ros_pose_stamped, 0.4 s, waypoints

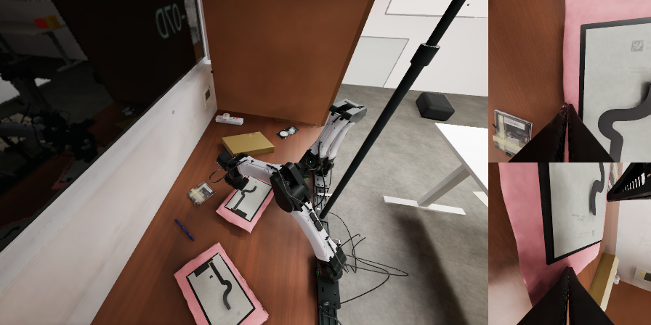R 246 -131 51, 76 -7 -65, 62 -23 75, 0. L 417 -65 53, 7 -30 -95, -92 36 -18, 0. Camera 257 492 835, 15 -67 -73, -98 -21 0
right_pose: {position: {x: 0.2463, y: -0.1309, z: 0.0513}, orientation: {x: 0.721, y: 0.551, z: 0.309, w: 0.283}}
right_gripper: {position: 0.0000}
left_pose: {position: {x: 0.4167, y: -0.0652, z: 0.0526}, orientation: {x: 0.547, y: -0.823, z: 0.147, w: 0.055}}
left_gripper: {position: 0.0000}

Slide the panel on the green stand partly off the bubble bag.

right_pose: {position: {x: 0.2446, y: -0.1314, z: 0.0465}, orientation: {x: 0.722, y: 0.556, z: 0.303, w: 0.279}}
left_pose: {position: {x: 0.3746, y: -0.0474, z: 0.0498}, orientation: {x: 0.549, y: -0.822, z: 0.135, w: 0.060}}
